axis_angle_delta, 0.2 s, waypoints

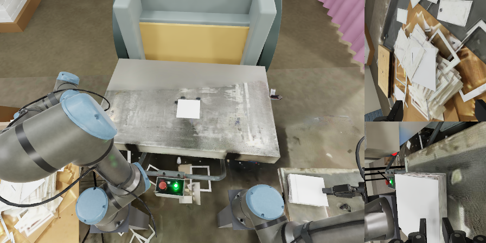R 57 -633 45, 13 81 -57, -9 -56 -82, 23. L 271 574 167, -59 49 -64, 49 -42 -76, 88. Camera -105 -29 972, 50 1 -87, -2 -100 -2

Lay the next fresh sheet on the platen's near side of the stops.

right position: 0.3 0.9 -0.4; rotation: -0.95 -0.28 0.15 0.1; gripper: 2.3
left position: 0.0 0.0 0.0; rotation: 0.85 -0.52 0.07 0.1
